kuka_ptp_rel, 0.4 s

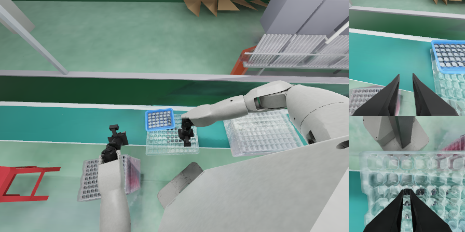R joints -31 -51 81 92 28 12 58, 326 -194 28, -27 20 -94, 59 81 0, 14. L joints 1 19 -20 -90 8 34 15, 592 118 143, 65 -39 -65, -52 -86 0, 28. Torso joints -158. Base. Head -38 63. Camera 185 10 900, 35 -27 -90, -62 -78 -1

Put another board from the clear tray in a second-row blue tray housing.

R: PTP_REL {A1 -0.04, A2 -0.15, A3 -0.01, A4 0.09, A5 -0.03, A6 0.74, A7 -0.30}
R: GRIP(0.0)
L: GRIP(30.1)
